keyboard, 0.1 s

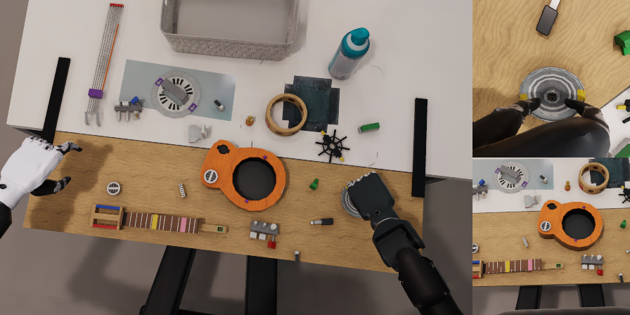R 302 1000 104, 16 99 1, -50 7 86, 30, tips -17 93 168, -16 147 178, -33 104 137, -39 104 115, -53 104 115. L -347 863 159, 52 85 -2, 45 -26 85, 60, tips 41 96 150, 42 176 145, 50 116 106, 63 116 91, 86 113 82. Camera 1038, 0 98 20, 100 0 0

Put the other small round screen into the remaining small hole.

R> z6
